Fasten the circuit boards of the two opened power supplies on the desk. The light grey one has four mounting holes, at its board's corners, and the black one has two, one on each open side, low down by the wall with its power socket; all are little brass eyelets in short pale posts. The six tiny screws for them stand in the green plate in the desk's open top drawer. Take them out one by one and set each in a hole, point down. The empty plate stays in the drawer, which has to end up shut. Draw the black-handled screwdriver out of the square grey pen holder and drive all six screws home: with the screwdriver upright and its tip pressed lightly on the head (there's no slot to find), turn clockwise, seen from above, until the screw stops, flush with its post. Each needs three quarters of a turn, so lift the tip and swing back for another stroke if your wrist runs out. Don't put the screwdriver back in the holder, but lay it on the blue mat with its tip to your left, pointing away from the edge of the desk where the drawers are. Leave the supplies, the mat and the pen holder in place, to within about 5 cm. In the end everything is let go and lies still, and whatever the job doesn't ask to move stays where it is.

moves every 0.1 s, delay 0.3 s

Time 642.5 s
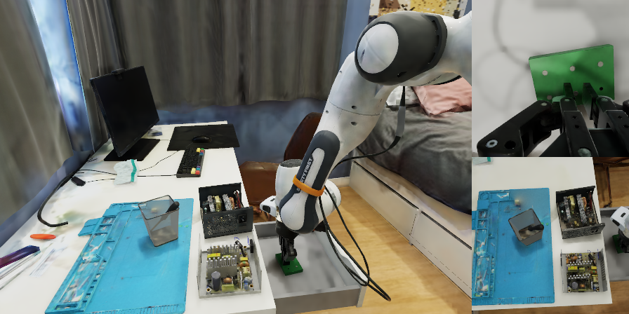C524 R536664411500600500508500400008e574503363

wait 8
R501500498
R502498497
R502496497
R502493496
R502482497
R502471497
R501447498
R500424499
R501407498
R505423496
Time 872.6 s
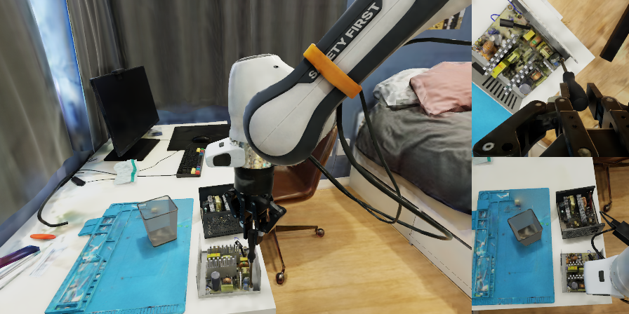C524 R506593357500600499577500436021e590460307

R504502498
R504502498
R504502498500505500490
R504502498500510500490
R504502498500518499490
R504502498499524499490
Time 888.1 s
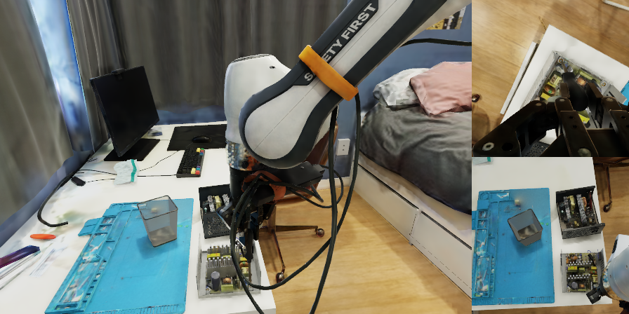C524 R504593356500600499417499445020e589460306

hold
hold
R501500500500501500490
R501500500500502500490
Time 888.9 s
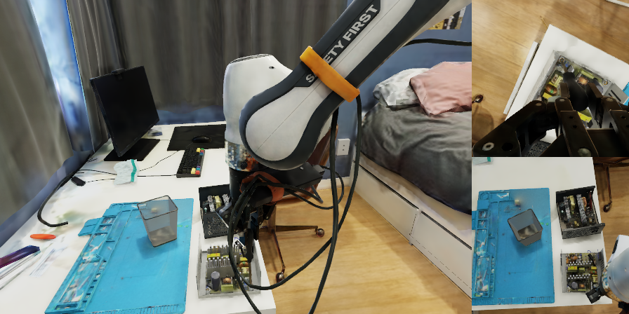C524 R504593356500600500415500447020e589460306

R501501499500502500490
hold
hold
hold
hold
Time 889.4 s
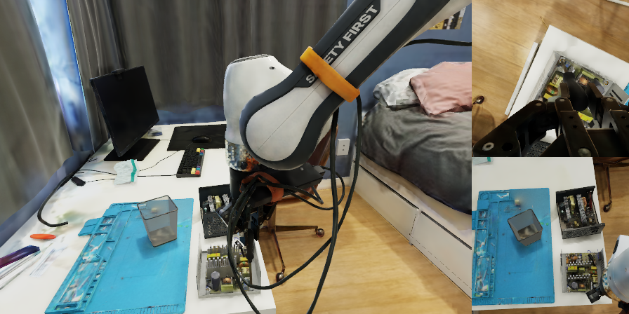C524 R505593356500600500414500448020e589460306

hold
R499501500500502501490
R500501500500503501490
R500501500
hold
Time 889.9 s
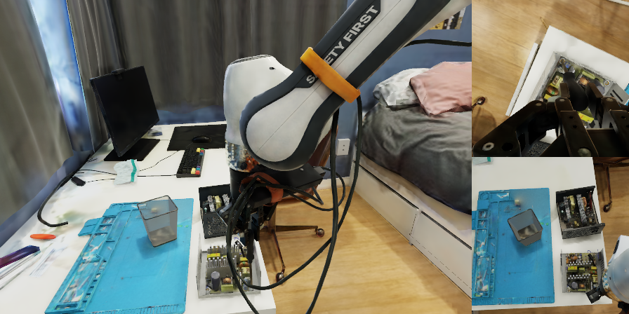C524 R505593356500600500414500449020e589460306

hold
hold
hold
hold
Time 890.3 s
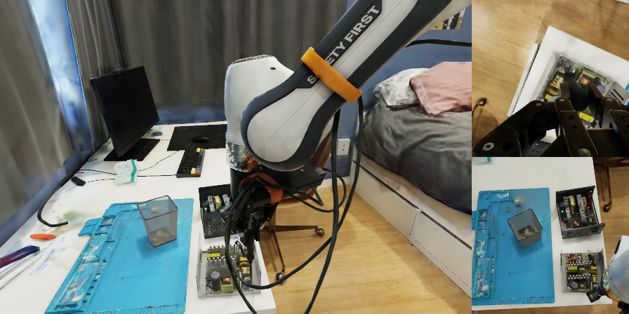C524 R505593356500600500413500451020e589460306

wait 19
R499502500500501499490
R499502500500502499490
R499502500
R499502500
R499502500
R499502500
R499502500
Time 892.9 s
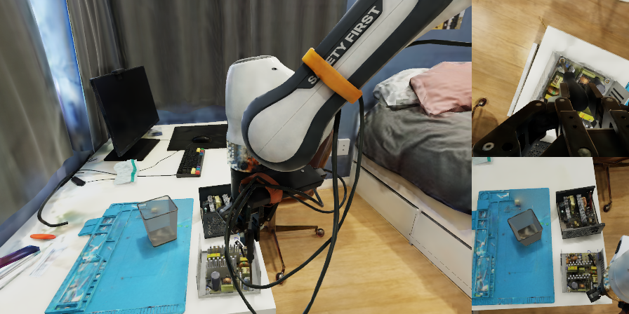C524 R505594356499600500412500452020e589460306

R499502500
R499502500
R499502501
R500502500500504500490
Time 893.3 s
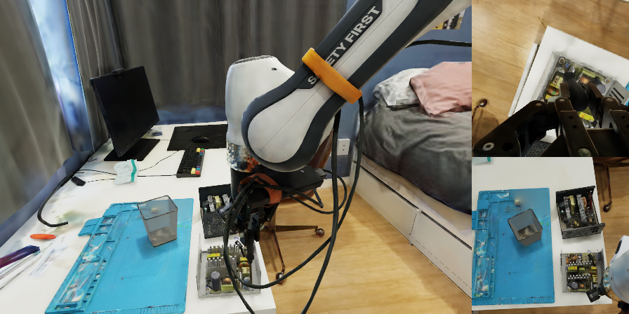C524 R505594356499600500412500453020e589460306

R500502500500507500490
R501502500500512500490
R501502500500517500490
R502503500500521500490
R503503500500524500490
R504503499500525500490
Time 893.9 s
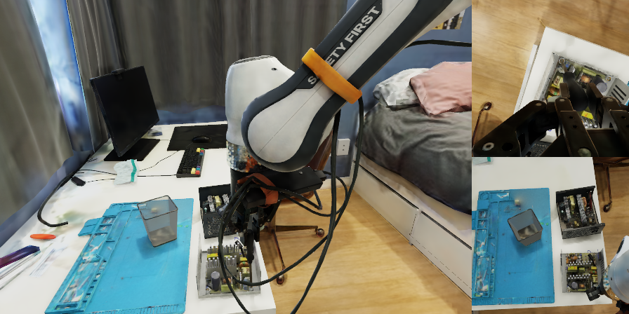C524 R505594356499600500409500459020e589460306

R504503499500526500490
R505503499500527500490
R505503499500527500490
R505503499500527500490
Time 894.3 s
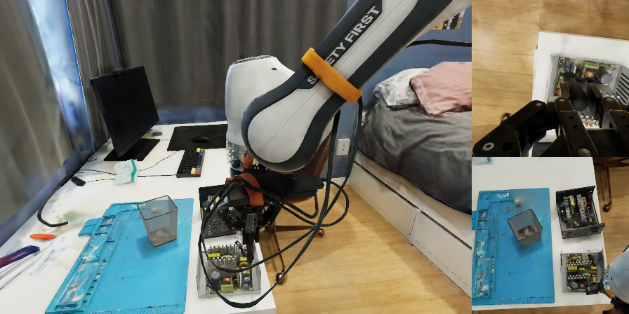C524 R504594356499600500402499479020e589460306

R505503499500527500490
R505503499500527500490
R505503499500526500490
R505503499500526500490
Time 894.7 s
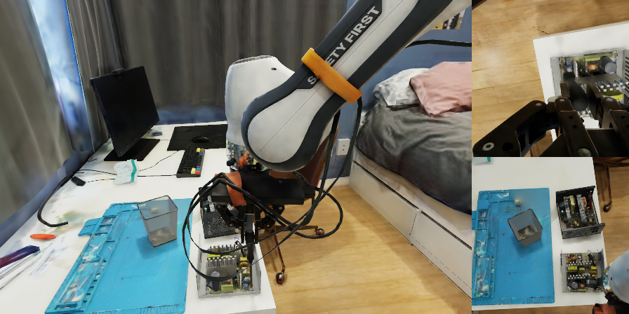C524 R504594356499600500400499509020e589460306

R505503499500527500490
R505503499500523500490
R505503499500519500490
R505503500500512500490
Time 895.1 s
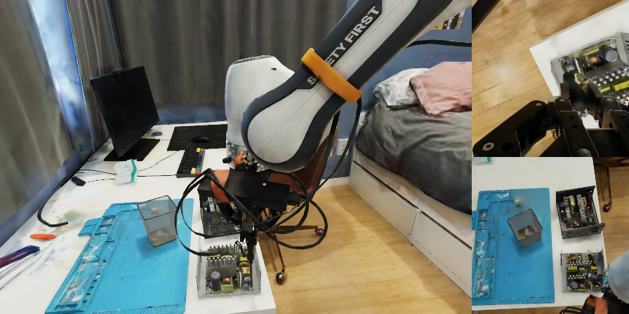C524 R504594356499600501406499535020e589460306

R505503500500507500490
R505503500500504499490
R505503500
R505503500
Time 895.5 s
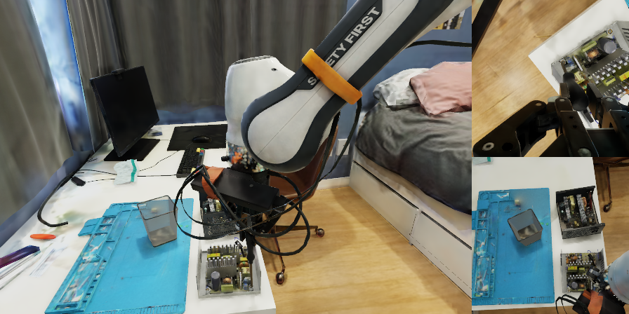C524 R504594356499600501414499551020e589460306

R505503500
R505503500
R505503500
R505500500
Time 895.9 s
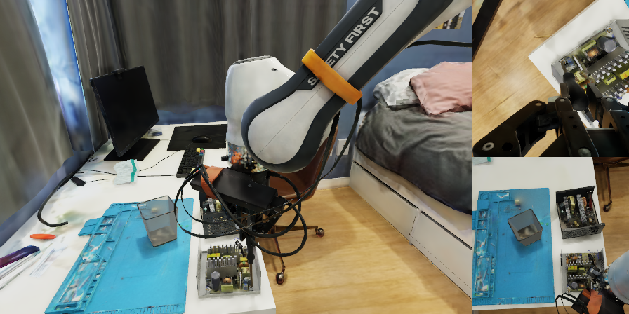C524 R504594356499600501415499553020e589460306

R505498500
R505493500
R505488500
R505473500
R505458500
R505435499500492499490
R503416500500484500490
R502429500500485501490
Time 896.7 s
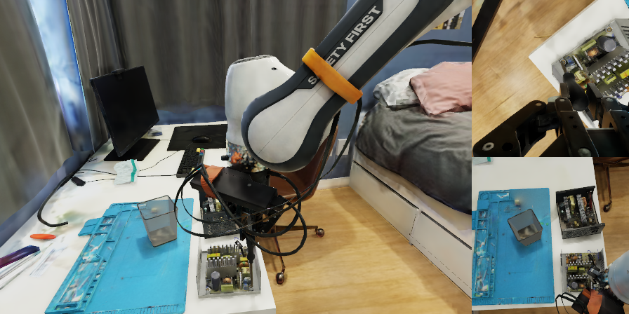C524 R504593356499600501415499553020e589460306

R506445514500482501490
R511463528500479500490
R511476530499481500490
R511486539499482499490
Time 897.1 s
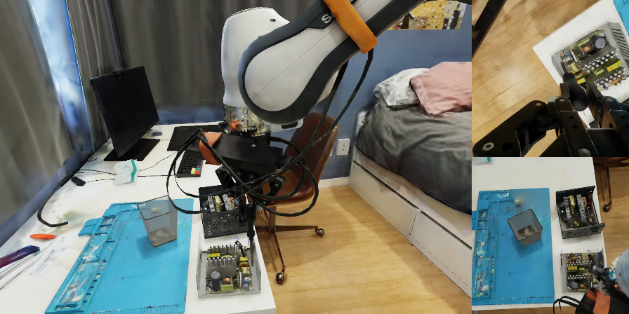C524 R504576356500600501410499545020e597459300

R510492543499482499490
R510497546499482499490
R507497540499484499490
R505497537500486499490
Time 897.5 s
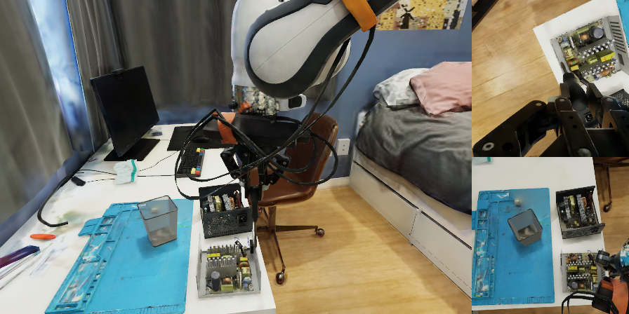C524 R508571364499600501404498529020e599459300

R503495533500487499490
R502494530500488500490
R502493528500489500490
R501492525501490500490
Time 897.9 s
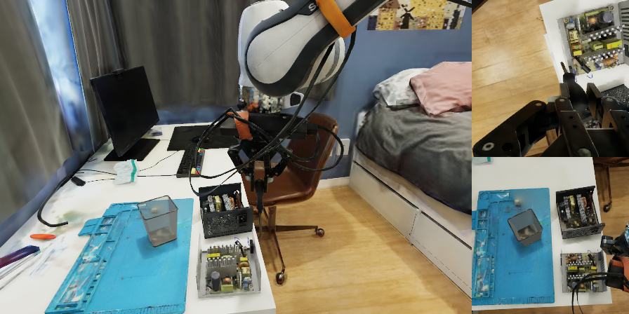C524 R511574375500600500401500517020e596459304

R500491522501492500490
R500491519501493500490
R500491518501493501490
R501491518501493501490
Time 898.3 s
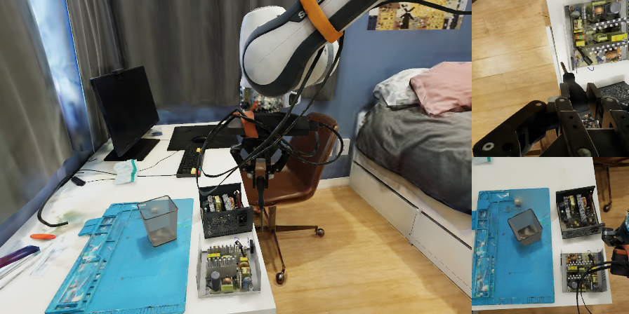C524 R512575381500600499400500509020e593460307

R501490519501493501490
R500490517501494501490
R499489514501472501490
R499489511501449501490
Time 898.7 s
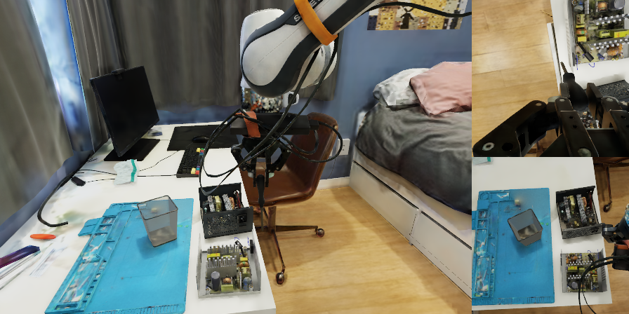C524 R512576384501600499400501505020e592460309

R499489509501436501490
R499489509501448501490
R498488509500444501490
R498488508500436501490
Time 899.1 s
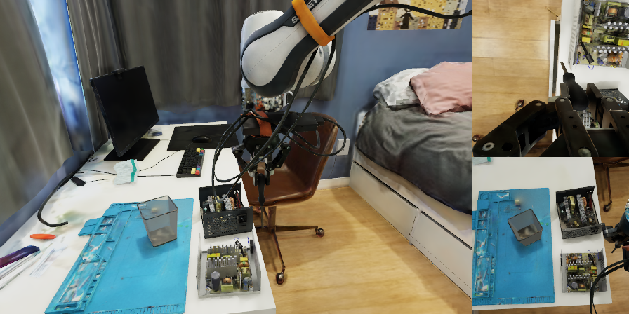C524 R513576385501600499403501477020e591461310

R498488508500429501490
R498488508500445501490
R498488507500442502490
R498488507500435502490
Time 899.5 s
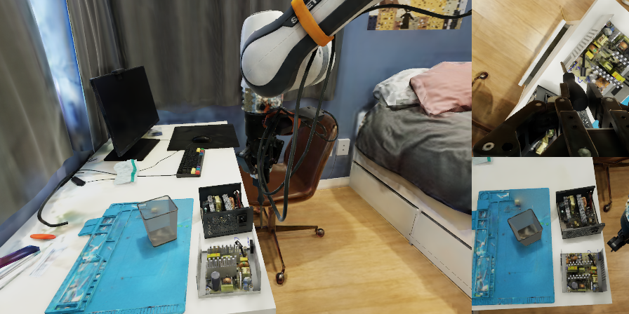C524 R513576386501600500432501426020e591461310

R498488506500429501490
R498488506500445501490
R498488506500442501490
R497487506500435501490
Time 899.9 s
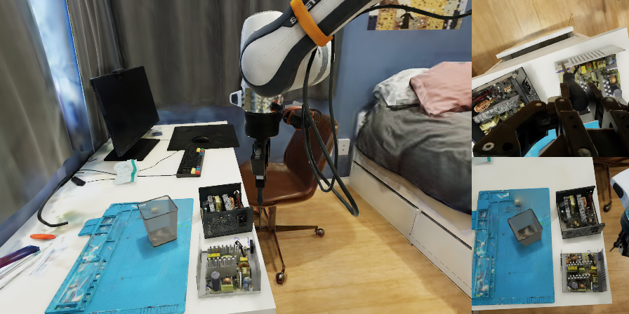C524 R513576386501600500487500401020e590461310

R497487506500429501490
R498487506500445501490
R498487506500442501490
R498487506500436501490
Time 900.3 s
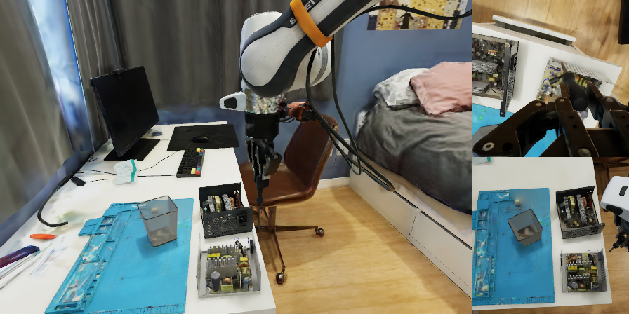C524 R513577386501600500546499411020e590461310

R498487506500429501490
R498487506500445501490
R498487506500443501490
R498487506500459501490
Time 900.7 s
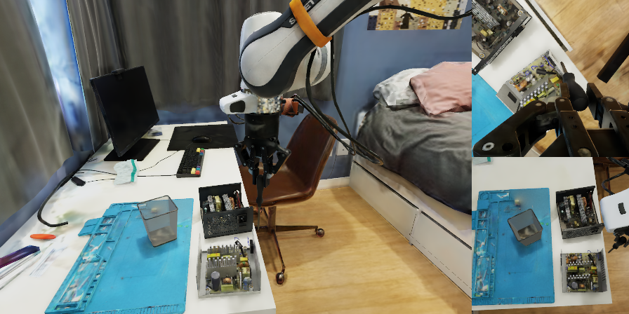C524 R513577386501600500584499446020e590461310

R498487506500473501490
R499487505500486500490
R498487505500492500490
R499486505500495500490
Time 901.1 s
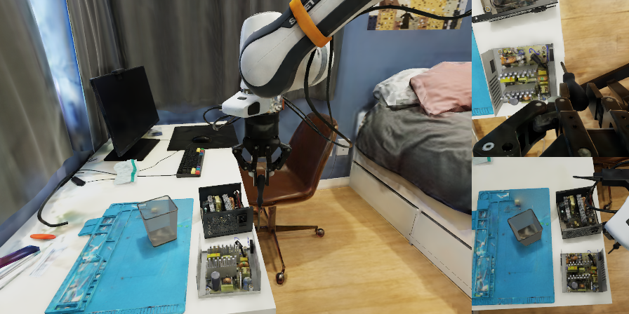C524 R513577386501600500600499502020e590461310

R499488505500497500490
R500491503
R501495501
R501498499
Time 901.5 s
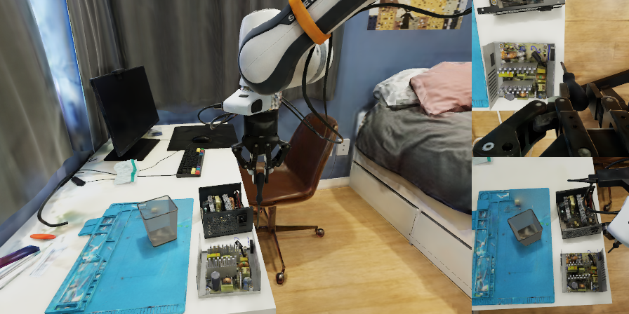C524 R512575386500600500600500510020e590461310

R501500498
R501500498
hold
hold
